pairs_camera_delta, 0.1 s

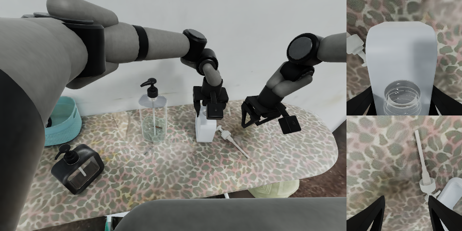R 252 25 553, -17 70 69, -93 12 -35, 54. L 111 -5 586, -3 73 68, -100 -4 0, 50. Base. Camera 509, 0 -70 -72

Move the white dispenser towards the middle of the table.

R: position x=-1 y=+2 z=+4 rotation rx=+1.1 ry=+1.2 rz=+7.6 grip=+1 | L: position x=+2 y=-1 z=-7 rotation rx=-0.1 ry=-0.1 rz=-1.0 grip=-11
